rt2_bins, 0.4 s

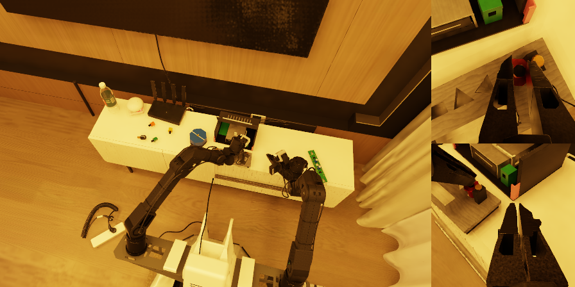R 472 -159 125, 65 69 -31, 73 -69 -1, 0. L 497 -33 67, 66 -29 -69, -39 -92 2, 9. Camera -202 -51 1320, 49 12 -86, 24 -97 1

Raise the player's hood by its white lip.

0 128 128 128 128 128 128 255 127 128 126 128 128 128 255
